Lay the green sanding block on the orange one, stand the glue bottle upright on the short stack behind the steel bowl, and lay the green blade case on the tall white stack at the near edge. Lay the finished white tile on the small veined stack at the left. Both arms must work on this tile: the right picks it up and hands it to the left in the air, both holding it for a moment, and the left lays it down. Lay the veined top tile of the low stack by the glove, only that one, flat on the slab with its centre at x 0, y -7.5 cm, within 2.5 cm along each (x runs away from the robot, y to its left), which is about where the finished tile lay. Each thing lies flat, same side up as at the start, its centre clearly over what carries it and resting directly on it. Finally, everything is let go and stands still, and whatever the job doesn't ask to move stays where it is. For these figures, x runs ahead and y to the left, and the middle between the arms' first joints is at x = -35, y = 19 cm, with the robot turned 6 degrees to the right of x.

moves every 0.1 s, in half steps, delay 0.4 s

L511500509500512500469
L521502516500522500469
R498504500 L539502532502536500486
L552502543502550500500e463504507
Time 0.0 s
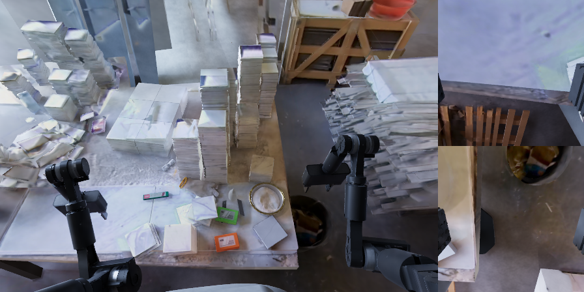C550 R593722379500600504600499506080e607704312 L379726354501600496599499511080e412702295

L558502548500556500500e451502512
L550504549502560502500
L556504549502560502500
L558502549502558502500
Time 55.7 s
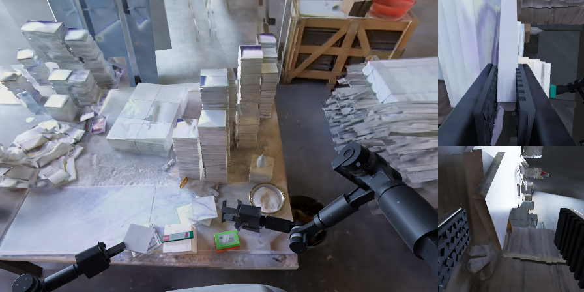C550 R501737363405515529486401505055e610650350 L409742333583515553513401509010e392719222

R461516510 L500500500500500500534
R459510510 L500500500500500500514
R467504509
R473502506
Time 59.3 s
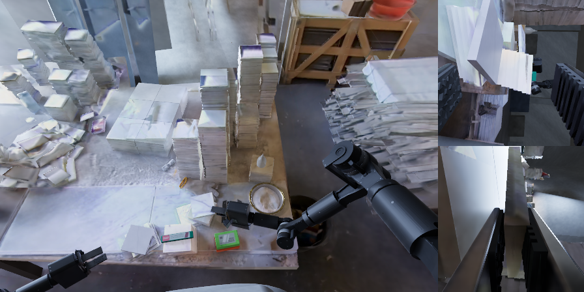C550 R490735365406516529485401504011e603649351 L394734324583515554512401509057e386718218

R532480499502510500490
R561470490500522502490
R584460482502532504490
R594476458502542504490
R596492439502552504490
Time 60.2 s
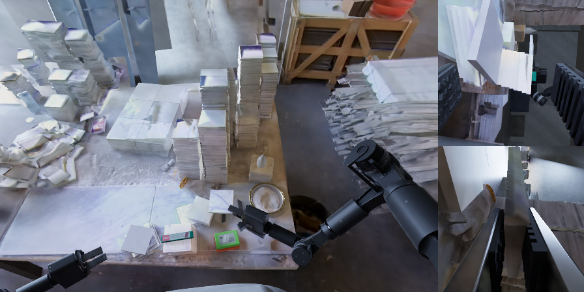C550 R510725360419511557489401503010e617653347 L394734324583515554512401509057e386718218

R557550421500546504490
R546568436498542504490
R537586451500536504490
R528602462500530502490
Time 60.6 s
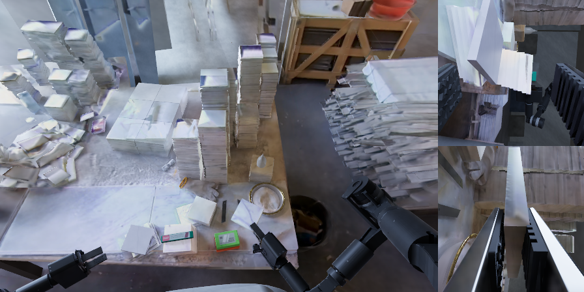C550 R530727343450505587494400503010e620679331 L394734324583515554512401509057e386718218

R514588477500516500490
R501570490
R500542498
R500522498
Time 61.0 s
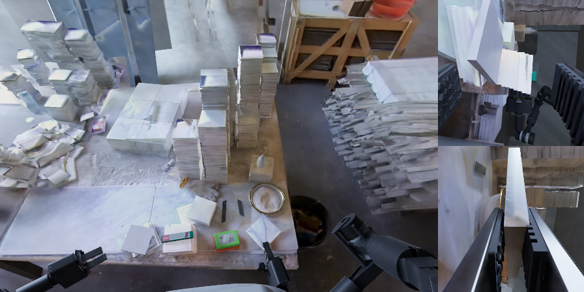C550 R540742333478503598498400503011e614700312 L394734324583515554512401509057e386718218

R498508498
hold
hold
hold
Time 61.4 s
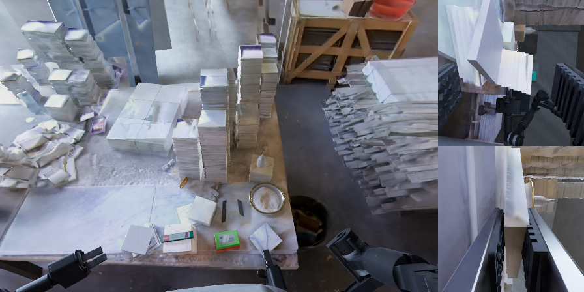C550 R542755331483503598498400503011e611706304 L394734324583515554512401509057e386718218

R500500500500500500516
R500500500500500500516
R500502500500500500507
hold
hold
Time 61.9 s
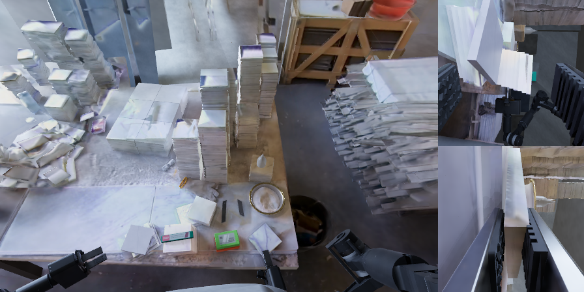C550 R542755331483503598498400503014e611706303 L394734324583515554512401509057e386718218

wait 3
R503500484
R505500468
R508498459
R512494455
R514492461
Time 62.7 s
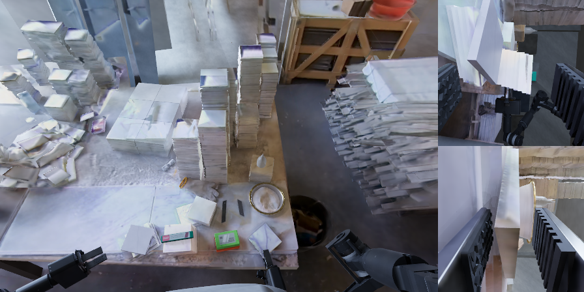C550 R542755330483503598498400502026e611707303 L394734324583515554512401509057e386718218

R513488469
R507492485
hold
hold
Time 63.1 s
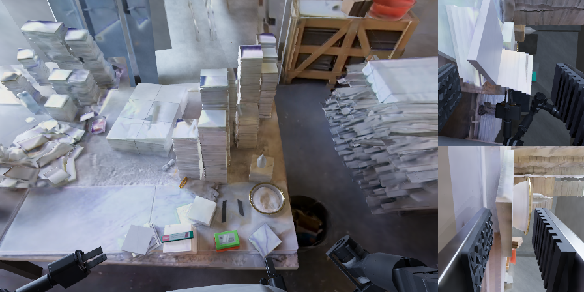C550 R543754322483502599499400502026e611708299 L394734324583515554512401509057e386718218

hold
hold
hold
hold
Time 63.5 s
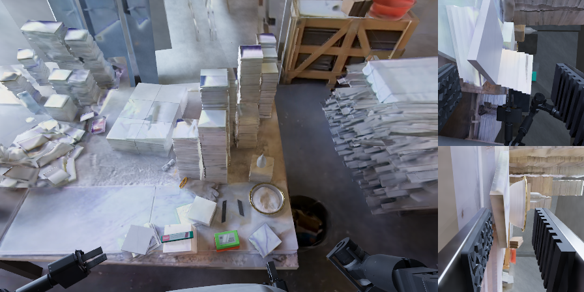C550 R544753319483503598499400502026e612709298 L394734324583515554512401509057e386718218

hold
hold
hold
hold
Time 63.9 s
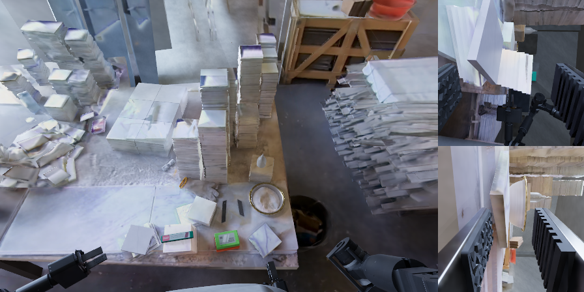C550 R544753319483503598499400502026e612709298 L394734324583515554512401509057e386718218

hold
hold
hold
hold
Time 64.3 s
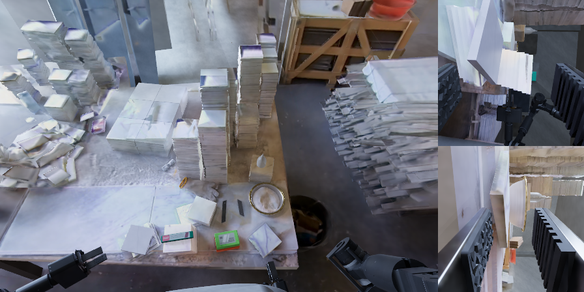C550 R544753319483503598499400502026e612709298 L394734324583515554512401509057e386718218

done
